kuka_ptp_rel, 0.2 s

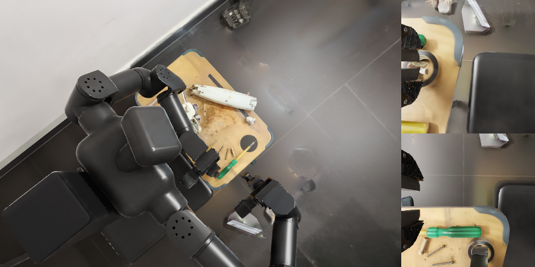R joints -91 -85 115 -118 47 -47 38, 264 -299 109, -1 21 -98, -3 98 21, 25. L joints -49 6 -101 -104 -48 17 -79, 175 -172 43, 0 -19 -98, -5 98 -19, 8. Camera 126 -145 1460, 8 9 -99, 77 -64 0

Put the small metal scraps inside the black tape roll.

R: PTP_REL {A1 0.07, A2 0.01, A3 0.04, A4 -0.04, A5 0.10, A6 0.12, A7 -0.03}
R: GRIP(25.3)
L: PTP_REL {A1 0.11, A2 0.29, A3 0.05, A4 0.05, A5 -0.10, A6 -0.31, A7 0.21}
L: GRIP(0.0)
